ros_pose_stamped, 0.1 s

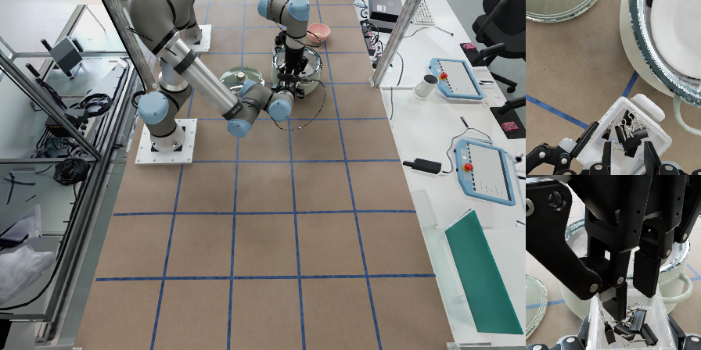R 549 -188 148, 20 87 -46, 97 -22 0, 64. L 553 -177 181, 0 0 -100, 89 45 0, 32. Camera 429 -1113 1015, 0 48 -88, 100 0 0
right_pose: {position: {x: 0.5493, y: -0.1881, z: 0.1484}, orientation: {x: -0.668, y: -0.532, z: -0.407, w: 0.323}}
right_gripper: {position: 0.0640}
left_pose: {position: {x: 0.5529, y: -0.1765, z: 0.1806}, orientation: {x: 0.522, y: 0.853, z: 0.000, w: 0.000}}
left_gripper: {position: 0.0321}

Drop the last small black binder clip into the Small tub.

right_pose: {position: {x: 0.5495, y: -0.1880, z: 0.1486}, orientation: {x: -0.668, y: -0.532, z: -0.407, w: 0.323}}
right_gripper: {position: 0.0242}
left_pose: {position: {x: 0.5878, y: -0.1184, z: 0.1787}, orientation: {x: 0.552, y: 0.834, z: 0.004, w: 0.007}}
left_gripper: {position: 0.0317}
